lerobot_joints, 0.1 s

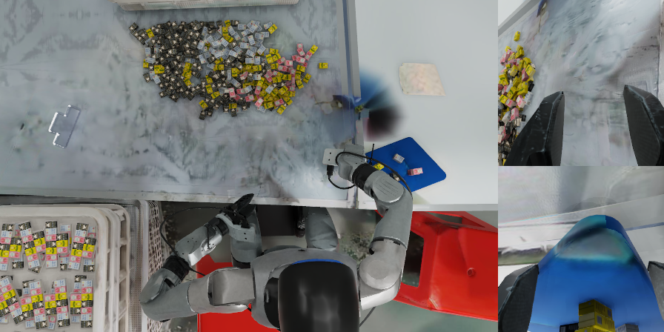R joints -61 -31 97 34 22 51 41, 247 -232 21, -9 -34 -94, 98 -22 -2, 65. L joints 19 63 -33 -13 29 -22 5, 150 92 103, 52 -72 -45, -72 -9 -69, 33. Camera 195 102 1097, 5 -1 -100, -3 -100 0
{"right_j1.pos": -60.5, "right_j2.pos": -31.0, "right_j3.pos": 97.3, "right_j4.pos": 34.1, "right_j5.pos": 21.8, "right_j6.pos": 50.6, "right_j7.pos": 40.9, "right_grip.pos": 79, "left_j1.pos": 18.6, "left_j2.pos": 62.7, "left_j3.pos": -33.0, "left_j4.pos": -13.2, "left_j5.pos": 28.8, "left_j6.pos": -22.4, "left_j7.pos": 4.6, "left_grip.pos": 40}

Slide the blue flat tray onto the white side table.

{"right_j1.pos": -59.3, "right_j2.pos": -34.3, "right_j3.pos": 97.8, "right_j4.pos": 34.8, "right_j5.pos": 21.3, "right_j6.pos": 46.8, "right_j7.pos": 40.6, "right_grip.pos": 79, "left_j1.pos": 18.6, "left_j2.pos": 62.7, "left_j3.pos": -33.0, "left_j4.pos": -13.2, "left_j5.pos": 28.8, "left_j6.pos": -22.4, "left_j7.pos": 4.6, "left_grip.pos": 39}
